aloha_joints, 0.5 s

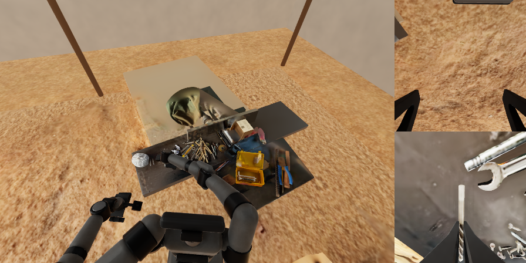R joints -52 -30 -69 -41 -7 67 -56, 445 174 25, 0 1 -100, 99 -15 0, 5. L joints -93 132 -110 -133 -20 -3 -64, 125 370 140, 1 0 -100, -100 0 -1, 89. Camera -117 -14 1102, 64 3 -77, 6 -100 1
[-1.629, 2.295, -1.925, -2.330, -0.351, -0.054, -1.122, 0.99, -0.909, -0.531, -1.197, -0.711, -0.118, 1.165, -0.973, 0.05]

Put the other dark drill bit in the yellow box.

[-1.629, 2.295, -1.925, -2.330, -0.351, -0.054, -1.122, 0.99, -1.058, -0.460, -1.208, -0.861, -0.035, 1.246, -1.047, 0.00]
